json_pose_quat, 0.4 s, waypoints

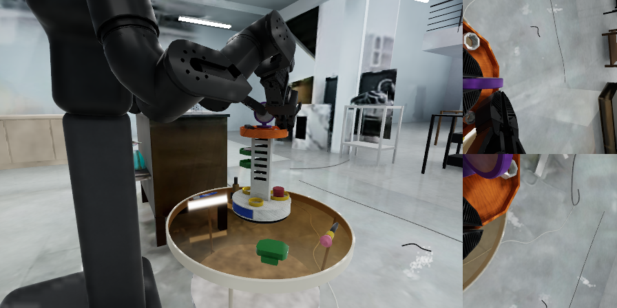R 503 -98 306, 59 48 -65, 63 -77 1, 3. L 445 -39 356, 79 -32 -53, -38 -93 0, 10. Camera -2 -698 377, 44 87 -21, 89 -45 1
{"right": {"position": [0.503, -0.098, 0.306], "rotation": [0.139, -0.854, -0.305, -0.398], "gripper": 0.003}, "left": {"position": [0.445, -0.039, 0.356], "rotation": [0.094, 0.857, -0.168, 0.477], "gripper": 0.010}}

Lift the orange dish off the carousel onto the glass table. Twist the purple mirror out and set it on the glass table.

{"right": {"position": [0.499, -0.100, 0.307], "rotation": [0.130, -0.861, -0.286, -0.401], "gripper": 0.000}, "left": {"rotation": [0.093, 0.858, -0.166, 0.478], "gripper": 0.000}}
